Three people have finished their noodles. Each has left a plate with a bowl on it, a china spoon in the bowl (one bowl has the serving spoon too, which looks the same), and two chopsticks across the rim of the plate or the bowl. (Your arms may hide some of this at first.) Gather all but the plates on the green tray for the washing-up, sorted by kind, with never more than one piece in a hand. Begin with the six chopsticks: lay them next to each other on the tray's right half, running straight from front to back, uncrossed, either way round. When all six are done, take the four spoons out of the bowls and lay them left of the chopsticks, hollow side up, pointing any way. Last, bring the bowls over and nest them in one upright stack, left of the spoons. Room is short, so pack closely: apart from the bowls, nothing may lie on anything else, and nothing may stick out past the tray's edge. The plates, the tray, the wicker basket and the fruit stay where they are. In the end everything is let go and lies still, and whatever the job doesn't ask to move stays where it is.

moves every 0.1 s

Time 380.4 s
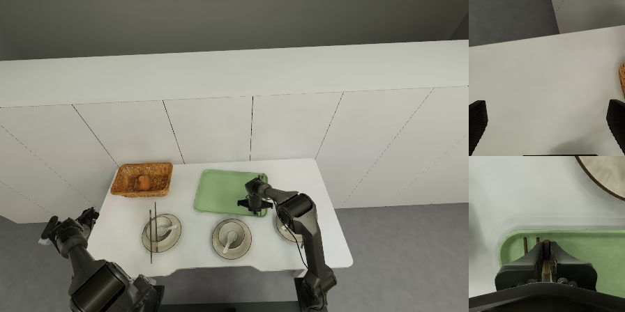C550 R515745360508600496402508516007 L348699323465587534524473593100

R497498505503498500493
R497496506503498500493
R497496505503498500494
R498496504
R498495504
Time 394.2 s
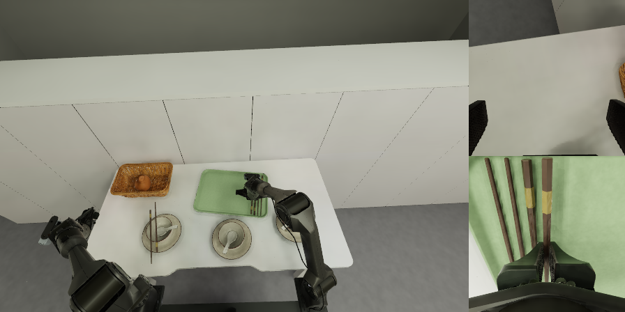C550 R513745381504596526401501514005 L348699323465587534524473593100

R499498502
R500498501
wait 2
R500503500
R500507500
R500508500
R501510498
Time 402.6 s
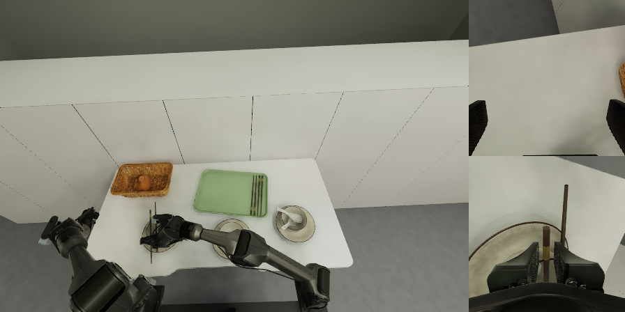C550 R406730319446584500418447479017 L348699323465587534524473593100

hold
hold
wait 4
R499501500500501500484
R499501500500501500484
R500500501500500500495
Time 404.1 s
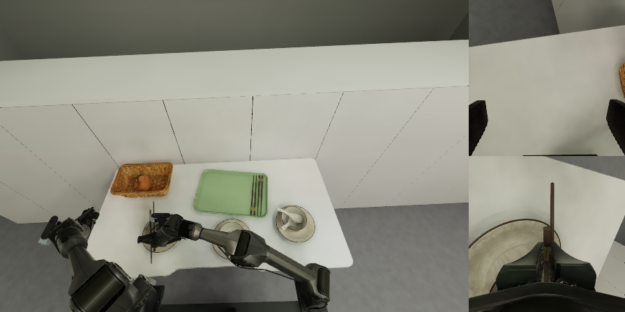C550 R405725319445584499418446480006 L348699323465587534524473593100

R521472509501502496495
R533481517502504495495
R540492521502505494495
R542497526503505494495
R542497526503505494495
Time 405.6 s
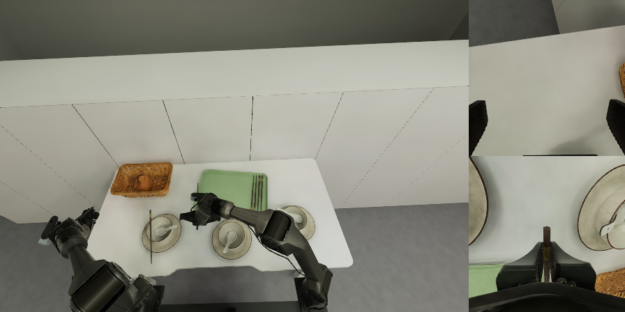C550 R451722340468594509405469494006 L348699323465587534524473593100

R543502521502503494495
R543503521502503494495
R543504521502503494495
R543505521502504494495
R543505520502504493495
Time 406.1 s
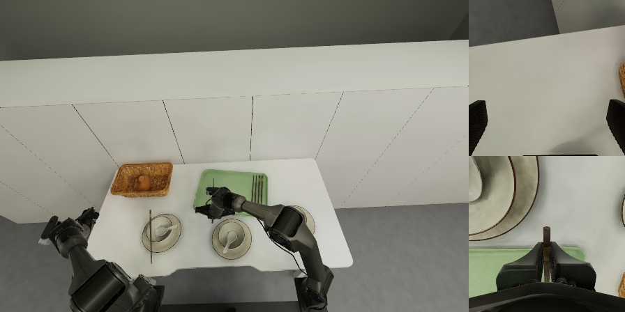C550 R467725348477597512403477499006 L348699323465587534524473593100

R543506520502504493495
R544507520501503493495
R544508519501503493495
R544509519501503493495
R543510518501503493495
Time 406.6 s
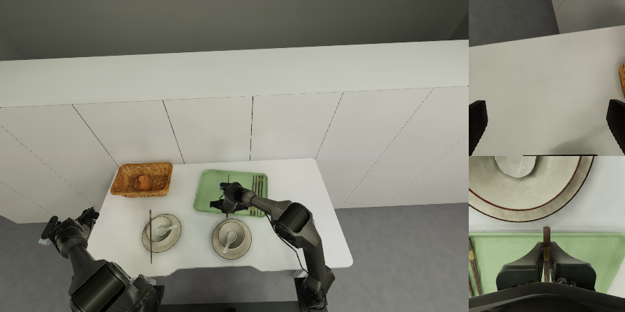C550 R483729355486598513401485505006 L348699323465587534524473593100

R542511519501503493495
R542513518501504493495
R541515518501504493495
R529512511500502495495
R525514509500502495495
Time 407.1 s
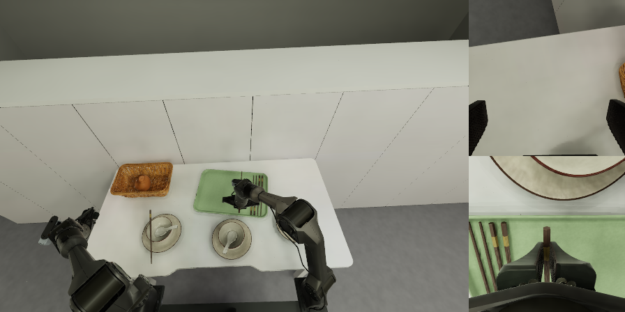C550 R496733362493599515401492510006 L348699323465587534524473593100

R524517508499501495495
R524519507499502495495
R520515505499501496495
R516514503499501496495
R513514502499501496495
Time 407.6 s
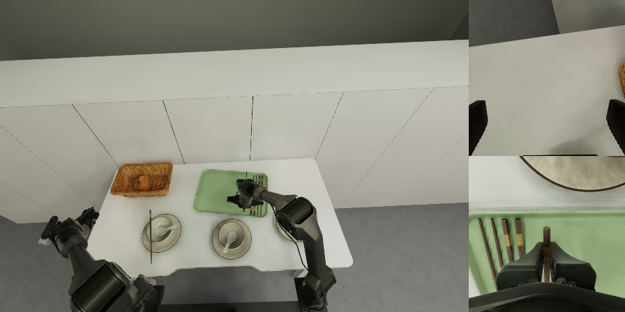C550 R502738365497599515401496512006 L348699323465587534524473593100

R513514502499501496495
R512513501499501497495
R512512501499501497495
R511512501499502497495
R511512500499502497495
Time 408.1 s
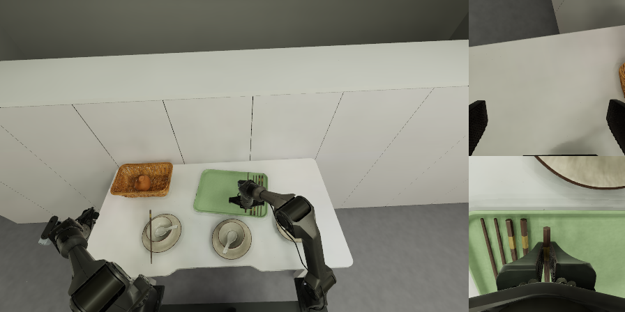C550 R504742366500599515401498512006 L348699323465587534524473593100

R511511500499502497495
R510508499
R509506499
R507504498
R507504498
R507504498
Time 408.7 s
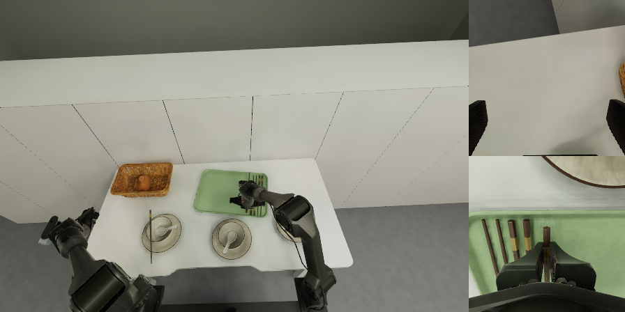C550 R505743367501599515401499513006 L348699323465587534524473593100

R507504498
R505503498
R503502499
R502501499
hold
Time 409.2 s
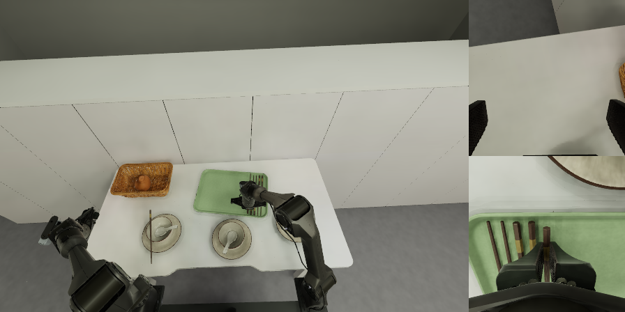C550 R507744366502599514401500514006 L348699323465587534524473593100

hold
hold
hold
R500504502 L509499502497505502460
R500508503 L519497504494509503460
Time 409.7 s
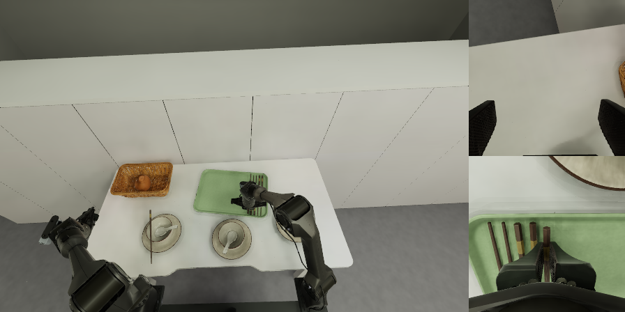C550 R507745366503599514401501514006 L348698324465587534526474593076

R500509503 L531498504491514505460
R500507504 L538499503490516505464
R499503503 L541502501489518506477
R499501503 L542504500488518506492
R499500502 L542506500488518507500
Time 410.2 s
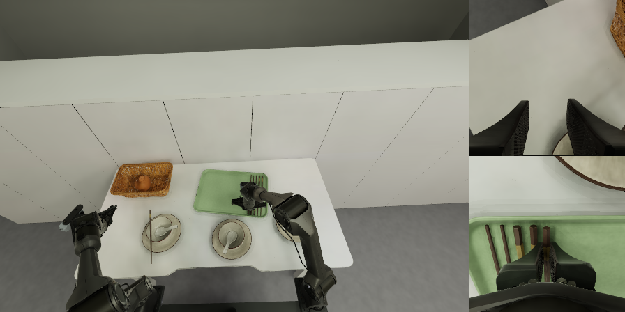C550 R507747367503599513401501514006 L364698327466589531550489586031

R499500502 L541508500489518507500
R499500502 L540510499490518507500
R499500502 L539511499490519507500
R499500501501500500514 L538513499491519508500
R499500501501500500508 L537515499491518509500
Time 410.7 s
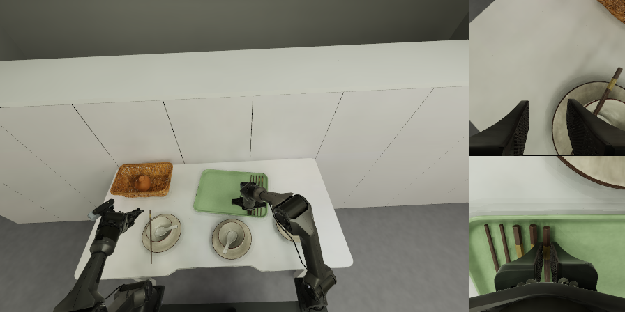C550 R507747367503599514401501514012 L381702330466589529573505568031

R499490501 L535518499492518509500
R499480499 L533520499492518509500
R502468498500503501500 L530525499491518510500
R504457498501506503500 L528528499491518511500
R509454497502509504500 L524531499491517512500
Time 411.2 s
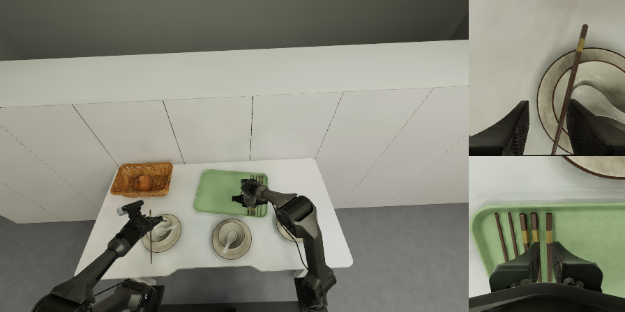C550 R508739368502599516401500516014 L395710331463588530587521545031

R514455496503511505500 L521533499491517512500
R520458493502513505500 L516535499491517513500
R525463490502513504500 L512537500490517513500
R528467489501513504500 L507525500494512509500
R530469489501513504500 L503513500497507505500
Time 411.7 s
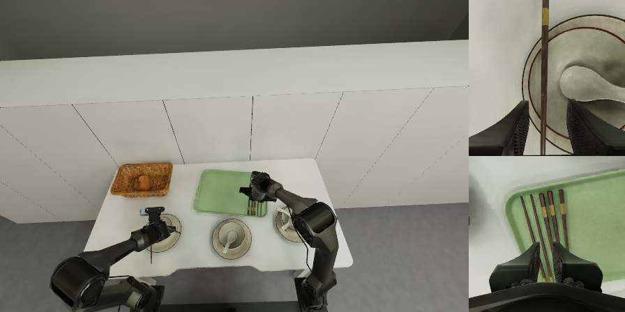C550 R517723367500598521405493532014 L402722332457586528590538523031

R533471488501513504500 L500504499499502502500
R534473488502513504500 L499503498
R535476488502513504500 L499502497
R535477488502513504500 L499502497
R536479488502513504500 L499502498
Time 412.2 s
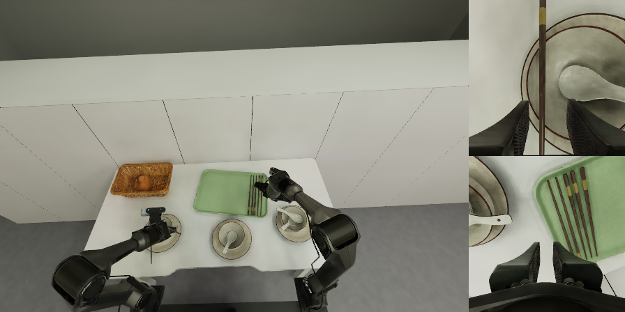C550 R532713364500597525413488547014 L402723332456586528590539522031

R537481487503513503500 L499501498
R538483487503513503500
R538484487503512503500
R538485488503512503500
R538486488503512502500
